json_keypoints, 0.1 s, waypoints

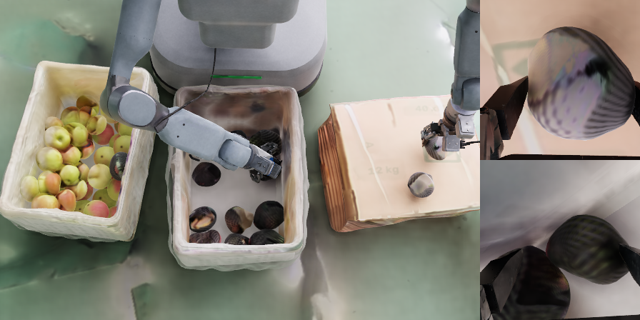R 279 122 82, -19 42 -89, 82 -43 -38, 87. L 263 597 242, 11 0 -99, -2 -100 0, 77. Camera 933 -4 1924, -34 1 -94, -2 100 2
{"right": {"points": [302.0, 71.9, 188.9, 235.2, 145.5, 102.9, 323.0, 99.0, 62.0]}, "left": {"points": [249.9, 597.2, 361.3, 262.2, 549.0, 241.9, 264.1, 645.5, 242.1]}}

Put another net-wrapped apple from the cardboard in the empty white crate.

{"right": {"points": [306.8, 63.6, 224.2, 241.3, 136.5, 136.8, 328.8, 89.9, 97.4]}, "left": {"points": [251.4, 597.2, 392.9, 264.1, 569.9, 273.5, 265.3, 625.1, 273.8]}}
